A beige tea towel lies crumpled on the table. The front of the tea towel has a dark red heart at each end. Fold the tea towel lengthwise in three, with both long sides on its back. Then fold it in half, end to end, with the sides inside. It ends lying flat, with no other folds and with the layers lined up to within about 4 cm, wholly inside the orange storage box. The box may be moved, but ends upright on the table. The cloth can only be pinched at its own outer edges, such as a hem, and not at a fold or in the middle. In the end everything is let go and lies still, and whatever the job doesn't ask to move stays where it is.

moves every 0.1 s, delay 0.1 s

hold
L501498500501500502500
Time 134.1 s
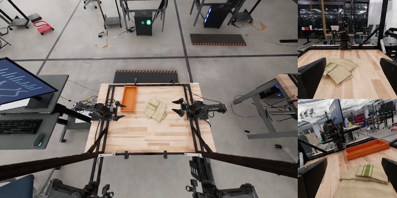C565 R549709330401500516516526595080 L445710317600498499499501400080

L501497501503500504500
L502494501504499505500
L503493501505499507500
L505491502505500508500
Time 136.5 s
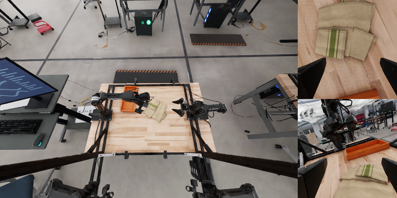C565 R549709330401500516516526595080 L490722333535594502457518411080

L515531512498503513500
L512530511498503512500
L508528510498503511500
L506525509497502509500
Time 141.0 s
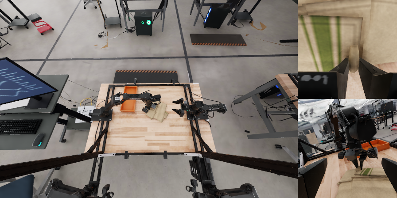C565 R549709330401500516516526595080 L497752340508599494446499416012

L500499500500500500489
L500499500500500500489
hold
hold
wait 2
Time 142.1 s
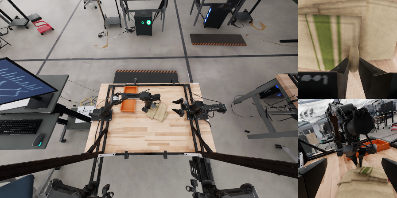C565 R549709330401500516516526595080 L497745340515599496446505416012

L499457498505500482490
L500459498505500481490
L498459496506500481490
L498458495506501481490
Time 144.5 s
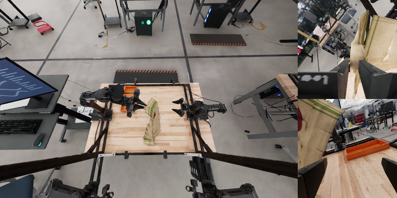C565 R549709330401500516516526595080 L493645305592537487464569438012

hold
hold
hold
hold
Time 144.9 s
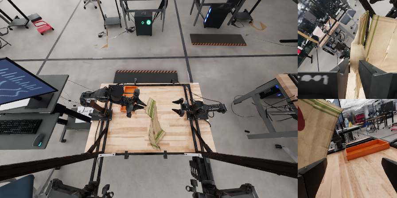C565 R549709330401500516516526595080 L493645304592537487463569438012

hold
hold
hold
hold
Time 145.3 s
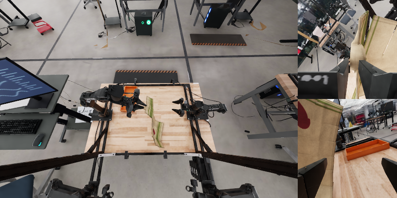C565 R549709330401500516516526595080 L493645304592537487463569438012

hold
hold
hold
hold
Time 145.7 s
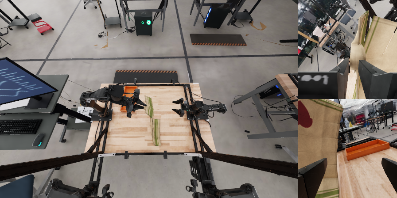C565 R549709330401500516516526595080 L493645304592537487463569438012

hold
hold
hold
hold
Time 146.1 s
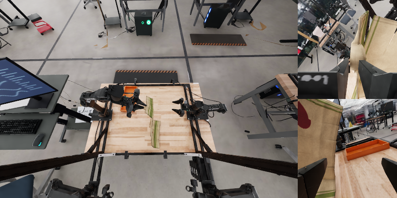C565 R549709330401500516516526595080 L493645304592537487463569438012

hold
hold
hold
hold
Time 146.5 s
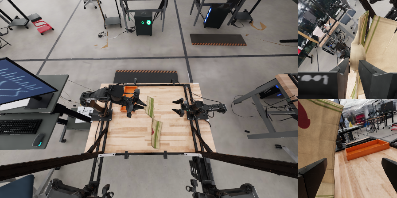C565 R549709330401500516516526595080 L493645304592537487463569438012

hold
hold
hold
hold
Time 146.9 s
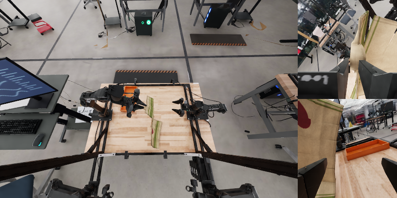C565 R549709330401500516516526595080 L493645304592537487463569438012

hold
hold
hold
hold
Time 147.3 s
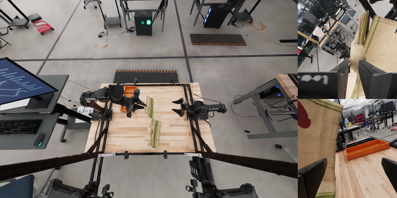C565 R549709330401500516516526595080 L493645304592537487463569438012

hold
hold
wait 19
L495496500501500498490
L491492501501500497490
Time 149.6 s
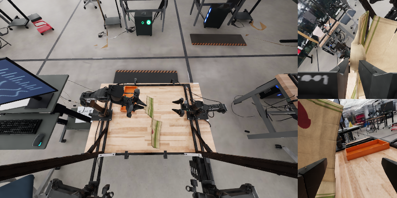C565 R549709330401500516516526595080 L492645304592537487463569438012

L481484501502500495490
L472476502502500492490
L462469502503501490490
L456465503503501489490
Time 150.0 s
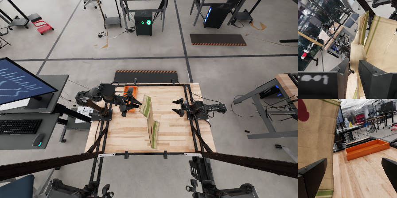C565 R549709330401500516516526595080 L484638304595530487469574440012

L453466503503500489490
L452469504503500490490
L458476503503500493490
L463480503502500494490
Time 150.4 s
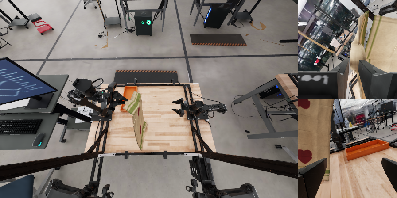C565 R549709330401500516516526595080 L466624305598516487479580444012

L466483502502501495490
L479488503501500497490
L478490502501500497490
L472490502501500496490
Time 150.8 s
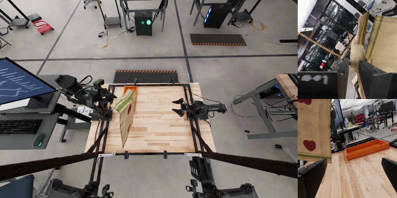C565 R549709330401500516516526595080 L454618306599511487484583446012

L469489502501500496490
L470491503501500496490
L472494501501500497490
L475495501
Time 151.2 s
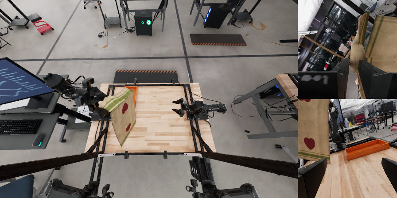C565 R549709330401500516516526595080 L441614306599505486488584447012

L485497502
L487497503501499498490
L487498501
L488499501
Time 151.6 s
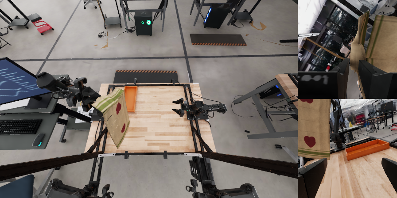C565 R549709330401500516516526595080 L434613306599502486491586449012

L491499502
L492498502
L494498501500500499490
L495499501
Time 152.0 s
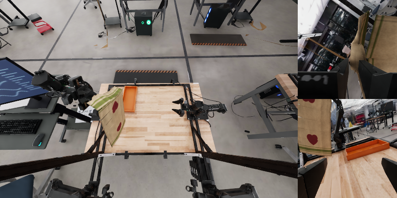C565 R549709330401500516516526595080 L430612308599501486492585448012

L495500501
L495500500
L495499502
L497499501
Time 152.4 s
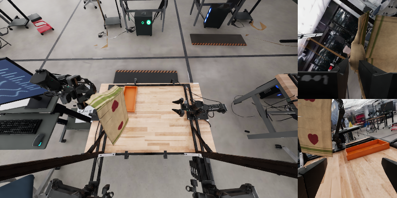C565 R549709330401500516516526595080 L429611308599500486492585448012

hold
hold
hold
hold
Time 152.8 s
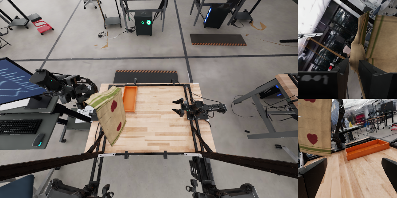C565 R549709330401500516516526595080 L428611308599500486493585447012

hold
hold
hold
hold
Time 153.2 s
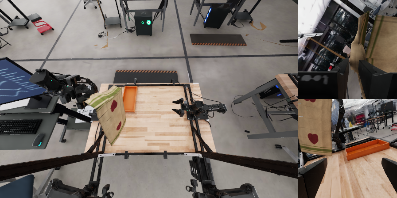C565 R549709330401500516516526595080 L428611309599500487493585447012

hold
hold
hold
hold
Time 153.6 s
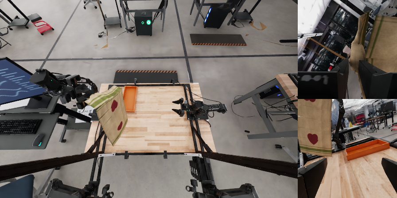C565 R549709330401500516516526595080 L428611309599500487493585447012

hold
hold
hold
hold
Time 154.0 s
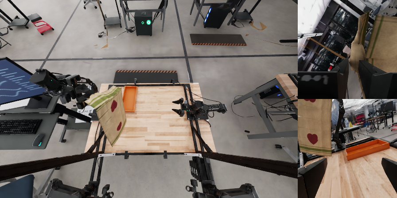C565 R549709330401500516516526595080 L428611309599500487493585447012

hold
hold
hold
hold
